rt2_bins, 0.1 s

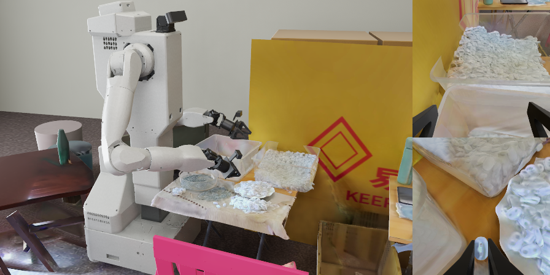R 455 5 60, 53 62 -58, 59 -76 -28, 13. L 441 247 181, 93 1 -37, 0 -100 -1, 89. Camera 893 -1730 902, -31 89 -34, 94 33 0

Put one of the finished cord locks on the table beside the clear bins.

0 131 131 125 130 127 126 235 128 128 128 128 128 128 2
